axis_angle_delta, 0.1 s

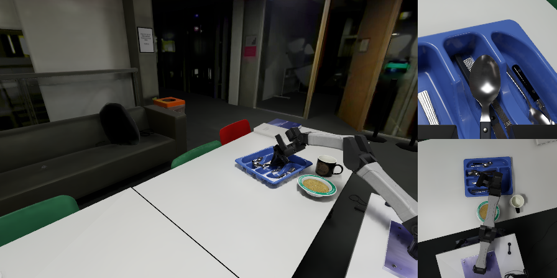R 606 -197 40, 68 42 -60, 68 -66 32, 9. Camera 184 795 620, 62 -68 -39, -74 -68 1

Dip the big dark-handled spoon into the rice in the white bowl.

position: -0.2 -0.2 -1.2; rotation: -0.09 0.83 -0.55 1.8; gripper: 0.0
